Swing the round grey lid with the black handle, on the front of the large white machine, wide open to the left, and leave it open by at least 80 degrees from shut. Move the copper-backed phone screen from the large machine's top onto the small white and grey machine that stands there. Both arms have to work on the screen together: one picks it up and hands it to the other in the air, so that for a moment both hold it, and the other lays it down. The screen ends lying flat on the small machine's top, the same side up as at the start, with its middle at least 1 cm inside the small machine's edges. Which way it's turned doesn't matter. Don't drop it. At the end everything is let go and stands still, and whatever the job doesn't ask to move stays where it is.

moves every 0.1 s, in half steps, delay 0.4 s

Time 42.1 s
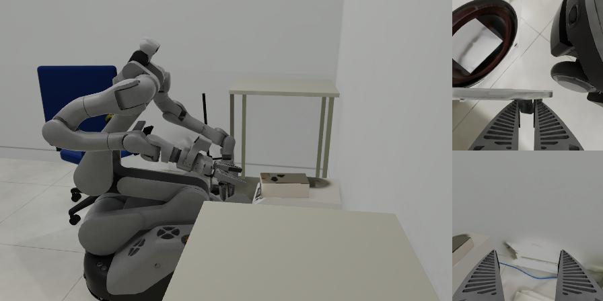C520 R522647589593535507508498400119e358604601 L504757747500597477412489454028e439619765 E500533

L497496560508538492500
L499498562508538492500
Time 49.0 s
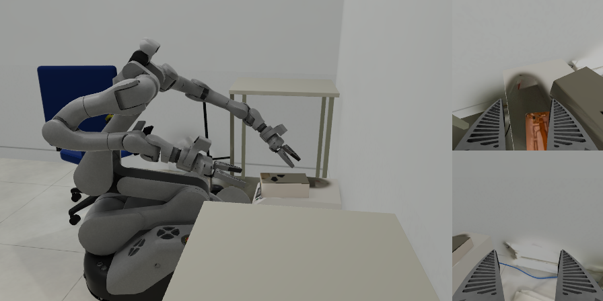C520 R522647589593535507508498400119e358604601 L599697747567568470460500408091e470590768 E500533

L480508495505478526500e541458474
L472500497507484526500e537456476
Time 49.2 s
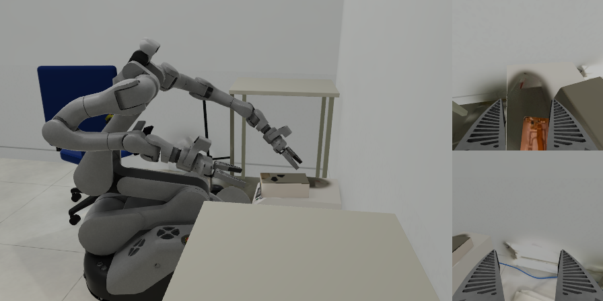C520 R522647589593535507508498400119e358604601 L602699746565572477473494404091e475587765 E500533

L466496500509486526500e531458476
L462492506511488525500e527460479
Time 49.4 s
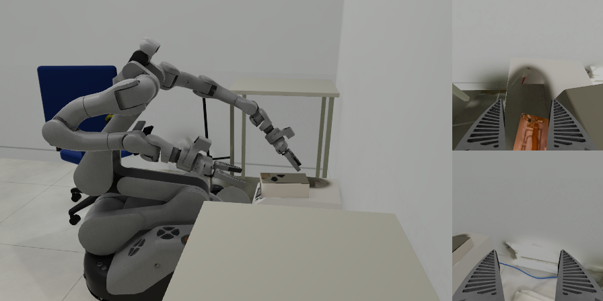C520 R522647589593535507508498400119e358604601 L601702745559579483484491402091e480584762 E500533

L460490506511492521500e521462483
L464486508511494517500e515466487
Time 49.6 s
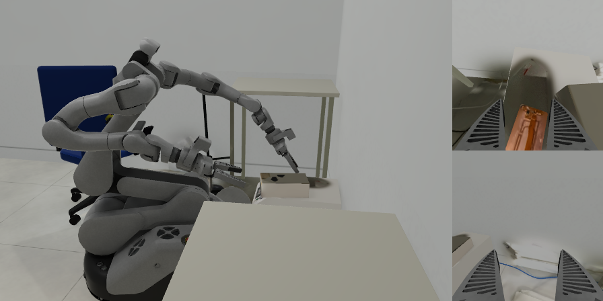C520 R522647589593535507508498400119e358604601 L597705744552585489492492401091e484580760 E500533

L472484507509496512500e513472489
L480488507505498510500e508480490
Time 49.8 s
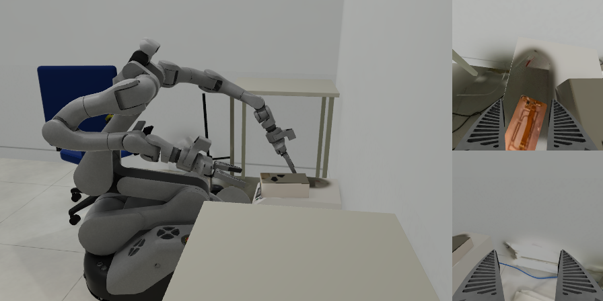C520 R522647589593535507508498400119e358604601 L592705745544590494498494400091e487576757 E500533

L490490505504498506500e506488494
L494496504e502494498
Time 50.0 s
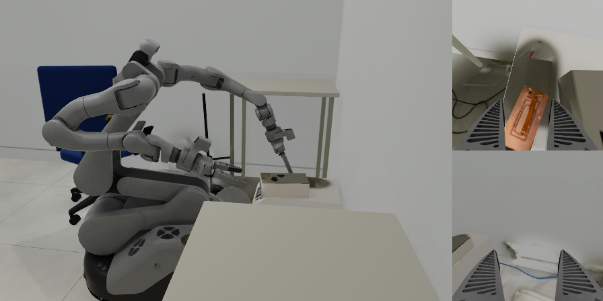C520 R522647589593535507508498400119e358604601 L588705746537593499502498400091e489573756 E500533

hold
hold
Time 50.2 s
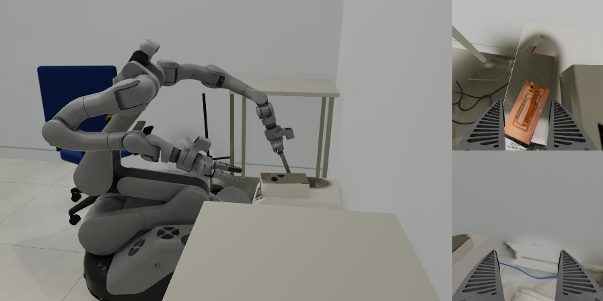C520 R522647589593535507508498400119e358604601 L585704746533594501503500400091e490571755 E500533

hold
hold
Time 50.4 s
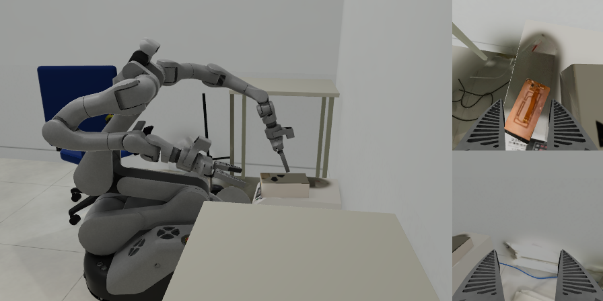C520 R522647589593535507508498400119e358604601 L584703747531595502504501400091e490570754 E500533

hold
hold
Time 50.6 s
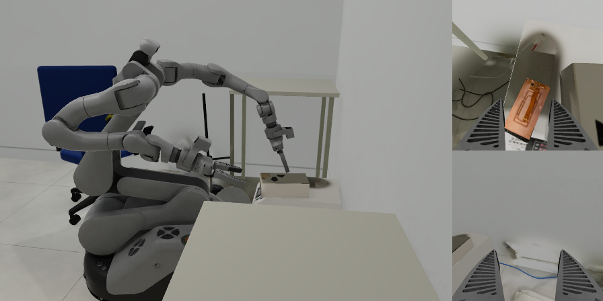C520 R522647589593535507508498400119e358604601 L584703746531595502504501400091e490569754 E500533

hold
L502506500500508500500
L504514498500514500500
L508524494500526500500
L506534490500536500500
L507542488500540500500
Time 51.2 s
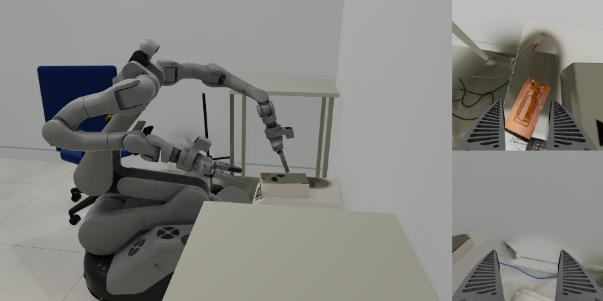C520 R522647589593535507508498400119e358604601 L583703747531595502503502400091e490570754 E500533

L509542486500542500500
Re497498486 L509540486502534500500
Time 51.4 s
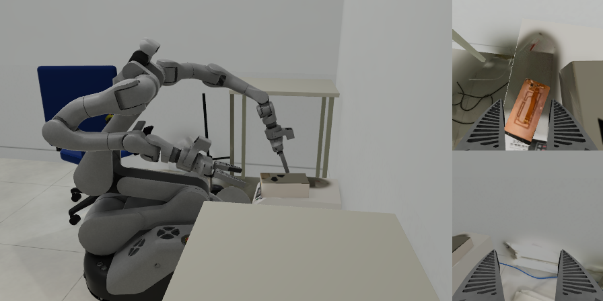C520 R522647589593535507508498400119e358604601 L584704746532595500496501400091e491570753 E500533

Re497498484 L507536488502528500500
L502530492500516502500
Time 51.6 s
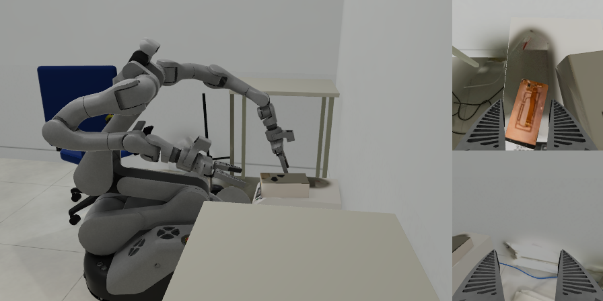C520 R522647589593535507508498400119e358604601 L585708746531595496483501401091e493572750 E500533

L498526496
L496520498
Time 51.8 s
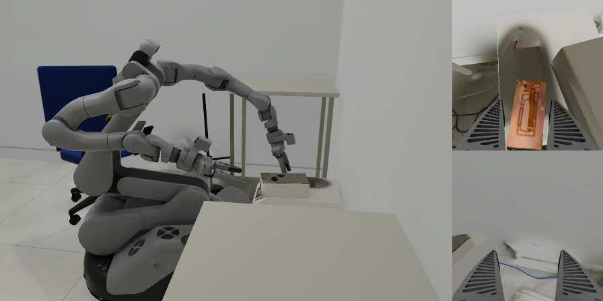C520 R522647589593535507508498400119e358604600 L586711745531595492470502405091e495574747 E500533

L496514500
L496508500
